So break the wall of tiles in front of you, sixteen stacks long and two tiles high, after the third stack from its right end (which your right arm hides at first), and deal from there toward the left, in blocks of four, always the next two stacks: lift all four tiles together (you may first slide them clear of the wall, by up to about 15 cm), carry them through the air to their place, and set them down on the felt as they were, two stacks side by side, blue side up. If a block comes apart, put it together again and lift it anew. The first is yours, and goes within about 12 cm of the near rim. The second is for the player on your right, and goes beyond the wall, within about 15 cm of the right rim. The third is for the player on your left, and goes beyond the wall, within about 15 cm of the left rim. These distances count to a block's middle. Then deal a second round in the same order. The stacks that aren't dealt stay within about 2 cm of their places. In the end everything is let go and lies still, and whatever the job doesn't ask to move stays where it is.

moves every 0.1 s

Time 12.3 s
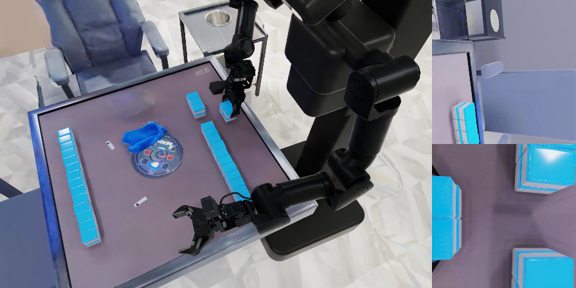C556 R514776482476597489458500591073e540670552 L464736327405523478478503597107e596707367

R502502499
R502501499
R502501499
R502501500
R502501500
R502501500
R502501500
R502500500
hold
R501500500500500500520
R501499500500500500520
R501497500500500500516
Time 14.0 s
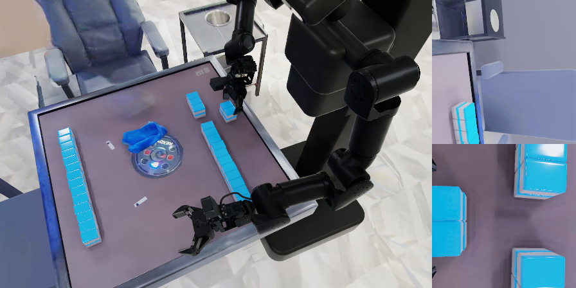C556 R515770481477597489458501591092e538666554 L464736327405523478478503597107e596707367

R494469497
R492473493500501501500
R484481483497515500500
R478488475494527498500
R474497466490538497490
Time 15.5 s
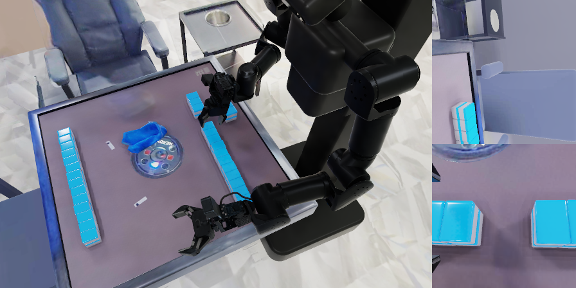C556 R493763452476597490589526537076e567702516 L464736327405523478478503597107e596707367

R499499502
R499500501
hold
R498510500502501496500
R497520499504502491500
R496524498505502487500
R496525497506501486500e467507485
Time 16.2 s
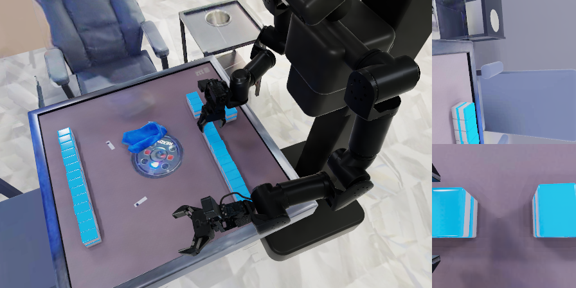C556 R494771452492600496593509536076e561705511 L464736327405523478478503597107e596707367

R494519498504501491489e471503492
R494512499503500495489
R498506500502500498479
R499502499500500500484
R500500499500500500485e490498507
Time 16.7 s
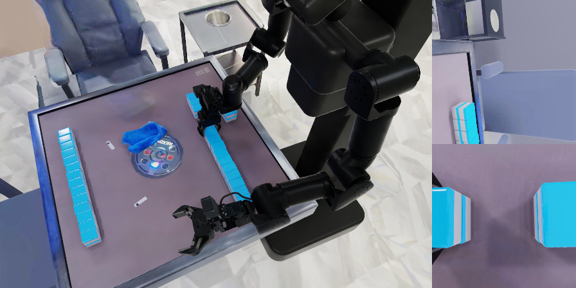C556 R493776452499600500593501536052e553705509 L464736327405523478478503597107e596707367

R500500500500500500492e487497509
R499499500501499501495
R499499500500500500495
R499499499500500499495
R496498500500500500505
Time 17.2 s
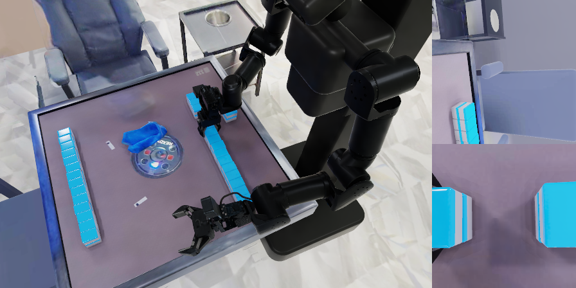C556 R492776452499600500593501536051e550705510 L464736327405523478478503597107e596707367

R489498498e482497503
R485499496e477497501
R478498494
R477499492
R477498491
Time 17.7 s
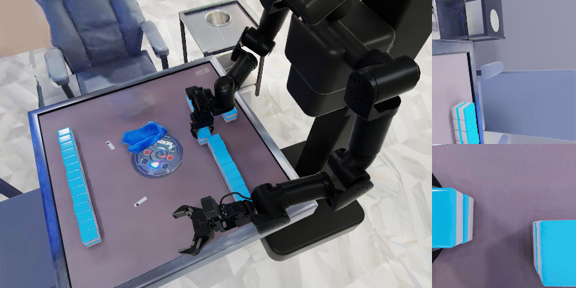C556 R484775449499600500593501536051e542704508 L464736327405523478478503597107e596707367

R477498491
R480499493e476496495
R483499494e477494498
R488499499501500501522
R493499501501500501522
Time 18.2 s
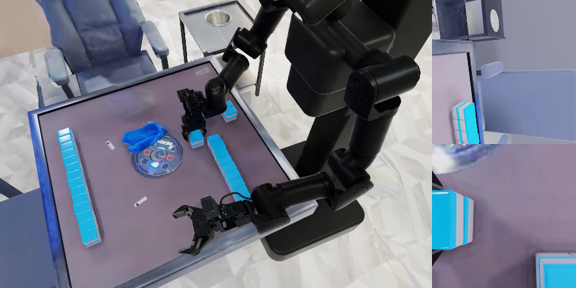C556 R477775446499600499593501536056e535703505 L464736327405523478478503597107e596707367

R497496502499500504525
R498493502498500508513
R501483503496501511513e505495522
R502473503495501513508e506493527
R505477504498493512515
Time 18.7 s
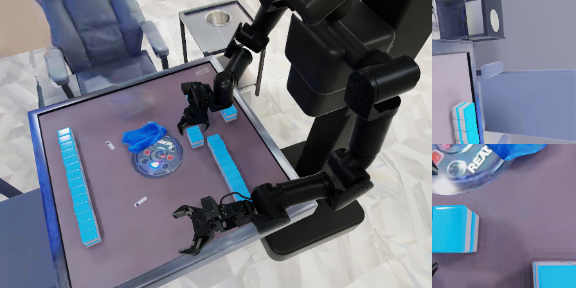C556 R475766445480598493591521536088e537701513 L464736327405523478478503597107e596707367

R509486504500487509512
R507496505506471506508
R504501505511456505500
R497500507514451506500
R495499507514450506500
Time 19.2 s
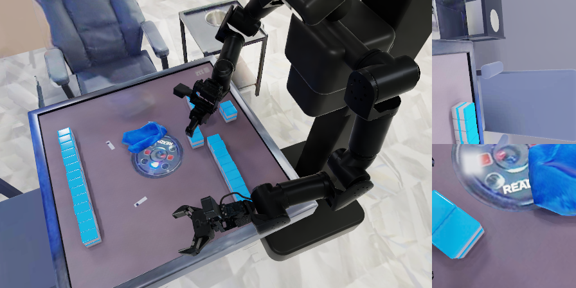C556 R479764445476597489551522583099e529693526 L464736327405523478478503597107e596707367

R494499506514450506500
R493499507514450506500
R492498506512457506500
R490497506510464506500
R494498503506481503500
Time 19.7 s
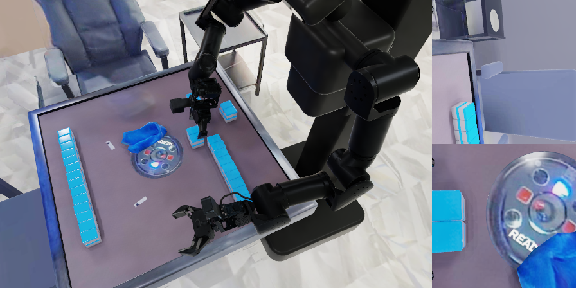C556 R478764446476596490465501594099e512682526 L464736327405523478478503597107e596707367

R494498503502497501500
R499501503
R501502503
R501502503
R501502503
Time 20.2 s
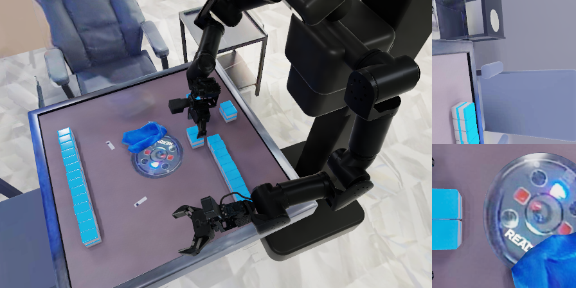C556 R477764446475596490464500593099e511681526 L464736327405523478478503597107e596707367

R500501503
R499500502
hold
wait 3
R500512500
R500523499
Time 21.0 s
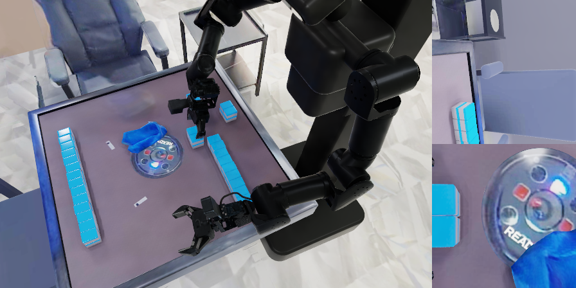C556 R476766447475596491464500593099e511681525 L464736327405523478478503597107e596707367

R502530499
R503532498
R503525499
R504517499
R502508499500499500487
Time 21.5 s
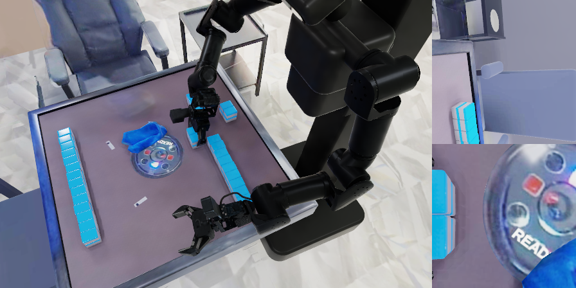C556 R477778446475596491464500593097e512685521 L464736327405523478478503597107e596707367

R502503499500499500487
R501499498500500500486
R501498498500500500493
R501496498500500500493
R501495498500500500495
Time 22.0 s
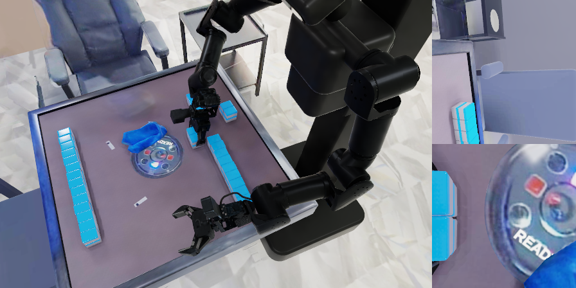C556 R477778446475597491464500593080e512685521 L464736327405523478478503597107e596707367

R500495499500500500492
R499495500500500500495
R499496500500499500492
R499497499500499500495
R499497499499500500484
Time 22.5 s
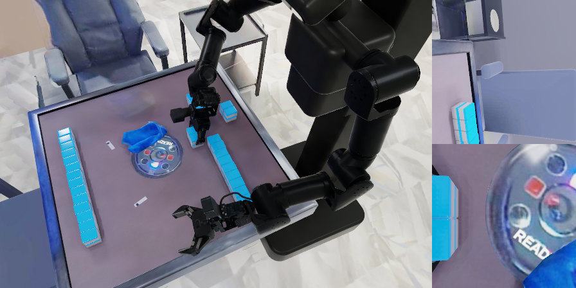C556 R477777446476597491464500593073e512685522 L464736327405523478478503597107e596707367

R499497499499500500484
R499497499500500500485
R500496498
R499490498
R499484497
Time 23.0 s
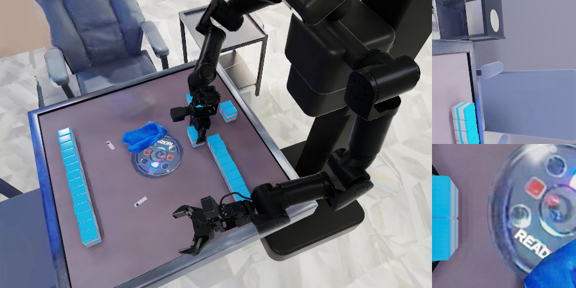C556 R478774447477597491464500593073e512684523 L464736327405523478478503597107e596707367

R497473498
R497465498
R496465498
R497468498
R498480498
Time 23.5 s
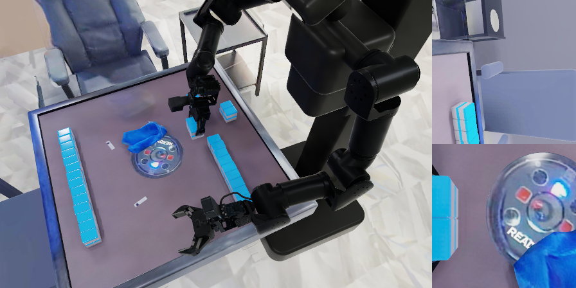C556 R478760446477597491464500593073e510680526 L464736327405523478478503597107e596707367

R497492498
R498498499e504503501
R499498499e504503500
hold
hold
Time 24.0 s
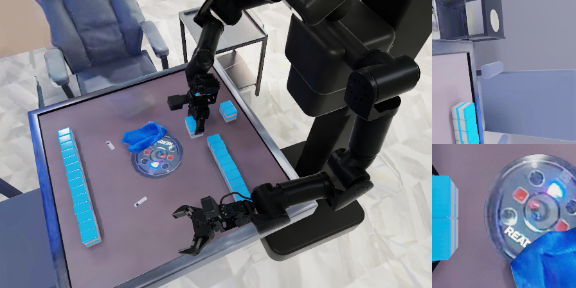C556 R477759447476597491464500593073e511680527 L464736327405523478478503597107e596707367

hold
hold
hold
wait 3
R494500508
R488500515
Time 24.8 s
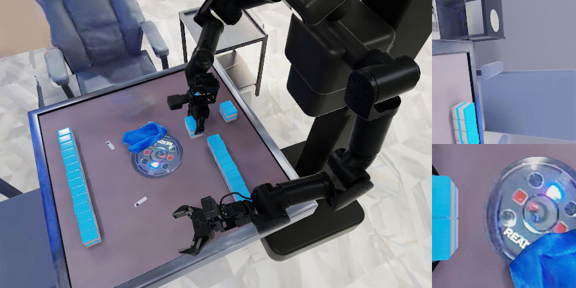C556 R477759446477597490463501593073e511680527 L464736327405523478478503597107e596707367

R476500530500500501490
R469500538
R460499549502500501490
R457499553
R453498556501500502490
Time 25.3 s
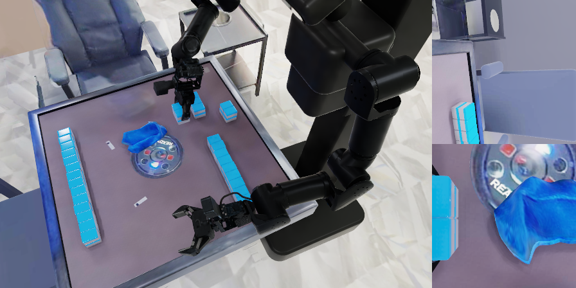C556 R461760467477597489460501592073e509669535 L464736327405523478478503597107e596707367

R454498555
R455497555501500501490
R455497555
R455497555
R457498554501500500490
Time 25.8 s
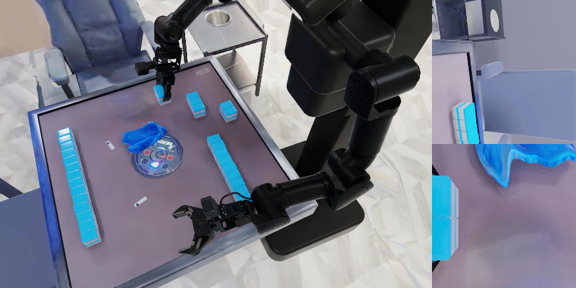C556 R441760492477596488459501591073e507662538 L464736327405523478478503597107e596707367

R459502550
R462506545
R473518531
R481527522
R492530508
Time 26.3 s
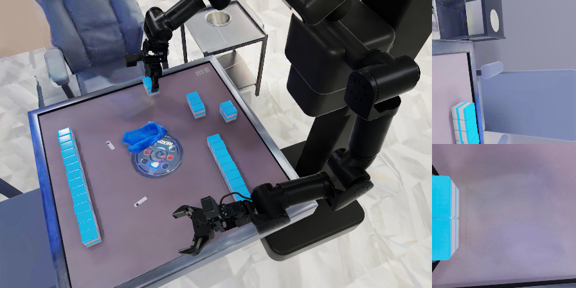C556 R425767512476596488458501591073e501664530 L464736327405523478478503597107e596707367

R498528503
R500521499e500516485
R501516501e501513489
R502510499
R501505501
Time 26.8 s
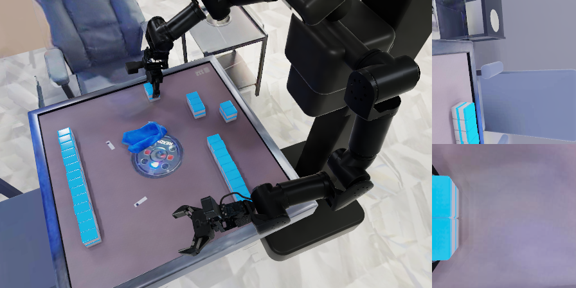C556 R425776512477597489458500591073e500671523 L464736327405523478478503597107e596707367

R499501502
hold
hold
hold
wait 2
R501501501501499500520
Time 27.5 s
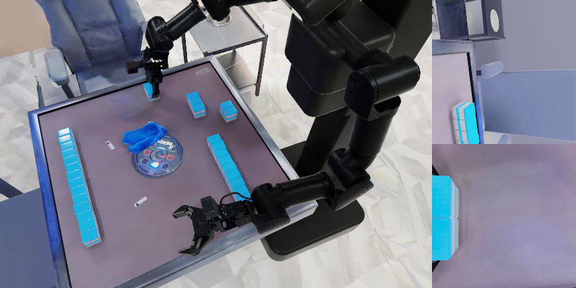C556 R425776512476596489459501591073e500671523 L464736327405523478478503597107e596707367

R501500501501499500520
R500497500500500500516
R500495500500500500505
R500485501
R500475500
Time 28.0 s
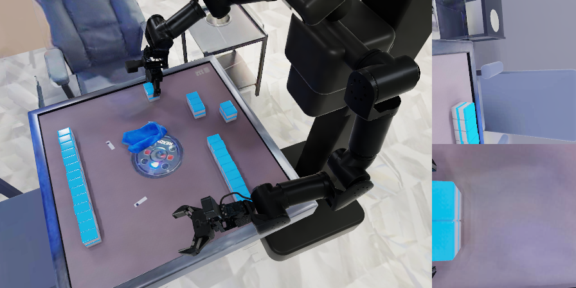C556 R425773512477597489458500591092e501669526 L464736327405523478478503597107e596707367

R501463499
R504456496
R516465483
R528477471
R542493461498506499500
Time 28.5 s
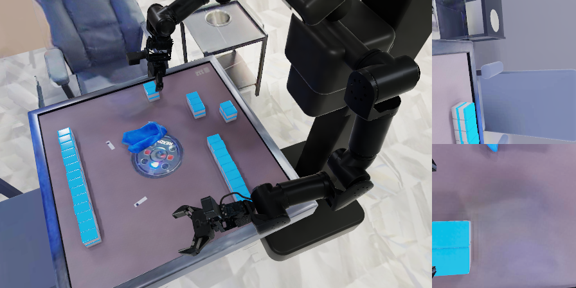C556 R433757502475596489461500592092e506662537 L464736327405523478478503597107e596707367

R546501458497513498500
R550507458495518496500
R550507457494522496500
R551507458494525496494e530524508
R553508455493527496494e533530503
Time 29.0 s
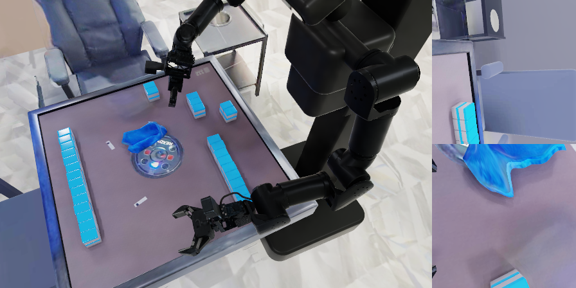C556 R454758480474596491502510599089e518671541 L464736327405523478478503597107e596707367

R556509452491530495490
R557508452491531494493
R555506451490531495492
R554506449490531495495
R555506448490530495495
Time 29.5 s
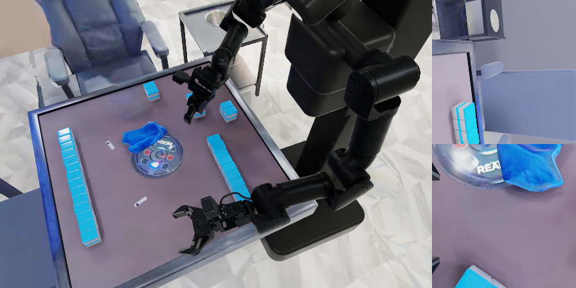C556 R478761457474596493559522578078e537690532 L464736327405523478478503597107e596707367

R555505446490529495500
R550504451490526495500
R545504455491524495500
R533503468494520496500
R525503476494516496500
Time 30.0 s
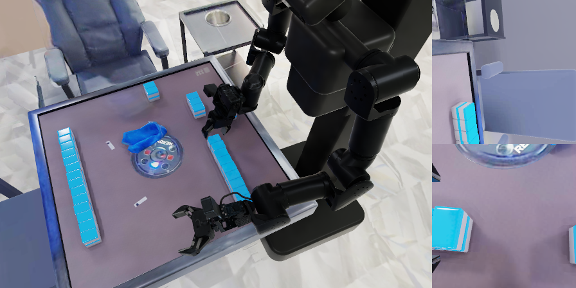C556 R498762437475596491587526541076e556705511 L464736327405523478478503597107e596707367

R511501489497509498500
R505501496
hold
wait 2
R499509499502500495500
R499519499504500490500
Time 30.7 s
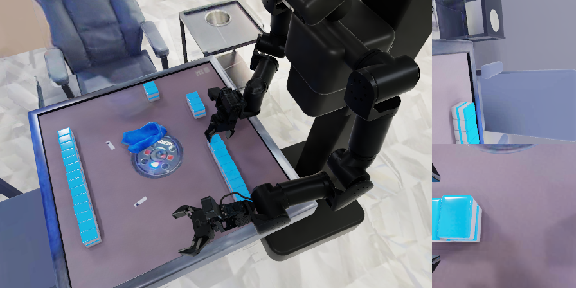C556 R501766435482598493591520537076e558706506 L464736327405523478478503597107e596707367

R495523499505501488500 Le504497486
R495524499506501486500 Le505496482
R495518499504501490489e473501490
R495511499502501495489e475499497
R495505501502499499479
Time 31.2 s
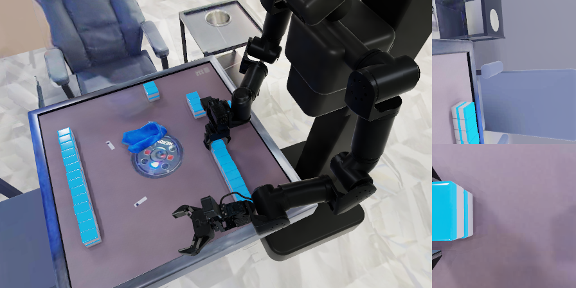C556 R501775435500600500593500536064e548707500 L464736327405523478478503597107e597706364

R496502500501499500484 Le504495484
R499500500500500500485 Le504495482
R500500500500500500492e487497506
R500499500500500500495e483497507
R499499500500498500495
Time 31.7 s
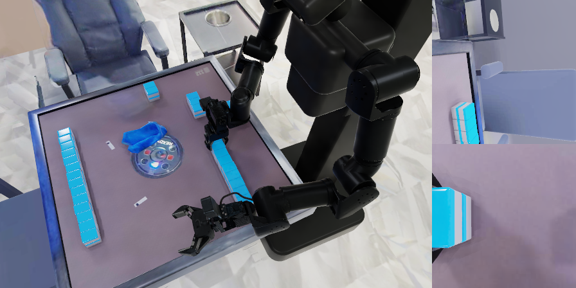C556 R500776435500600500593500536051e545706501 L464736327405523478478503597107e598706360

R501498501500500500495
R503498503500501500505 Le502496488
R509498505e491496511 Le502496489
R513499507e491496514
R517500508
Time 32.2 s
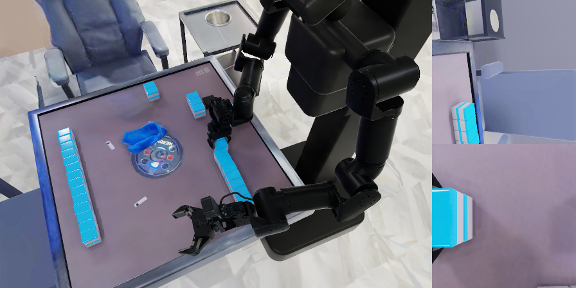C556 R504775437500600500593500536051e544706505 L464736327405523478478503597107e598705358

R519500509
R522501510
R521501510
R519501508e496496513 L505502510501500497500
R516501507e492496511 L510504521502499494500e512499498
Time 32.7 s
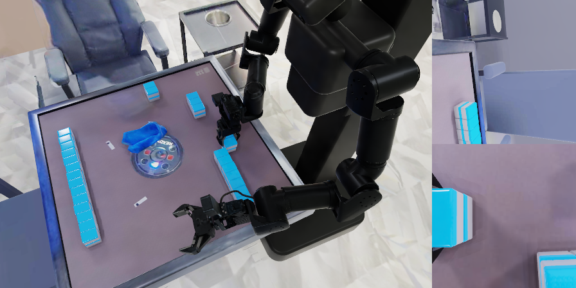C556 R512775440500600500593500536051e547705509 L465736328406525477477503597107e599705357

R509501505501499500522 L518507540504500492500e519501504
R505501504500500500522 L523510553504501491500
R502497503499500503525 L526511560505500489500
R502494504498500507513e496496511 L527511561506500488500
R503482503497500507507e493495513 L527509561506500488500
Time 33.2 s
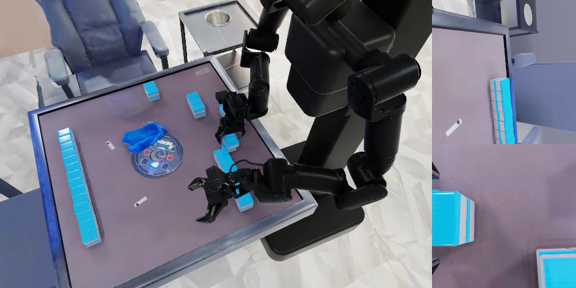C556 R513772440492600497593509537081e547704513 L478742354414546478475500597107e608706365

R504471504498500505500 L527510561507500486500
R496470508497500507500 L526509562508500485500e502504519
R490475514496500508500 L526507560507499486500e498503520
R479487529497500508500 L525508560506500486492
R469496539497500508500 L526509562507500485492
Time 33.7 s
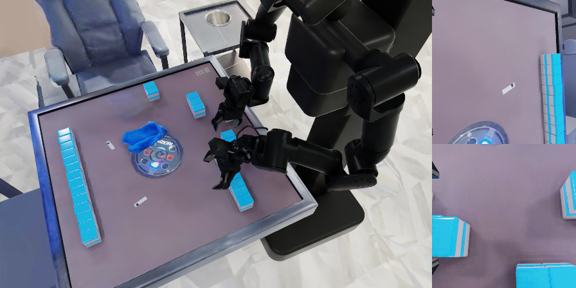C556 R506760446477597490590526536081e545698523 L492747384431570482472497596103e608708377

R464500546499501506495 L526509561508499485487
R464501547500501503495 L525509561508499485491e493500534
R465501544501501501495 L524511561507499485488e490500514
R468500541 L522514558506500486492
R477500531 L520516559506500487493
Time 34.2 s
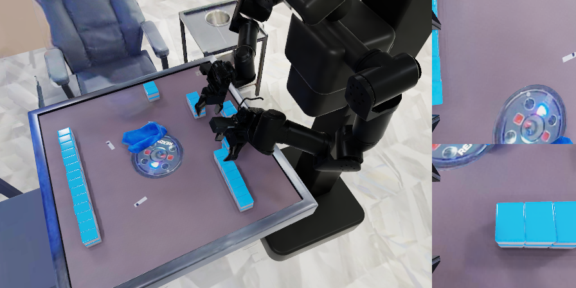C556 R488759465472595488588531535076e541686539 L505753415453588491468493594085e603709390

R484500523 L519517560505500488500
R494502514 L516517555504501489500
R499502508 L514517550504501490500e475500492
R503503504 L509513535503501492500
R503503504 L507510523502502493500
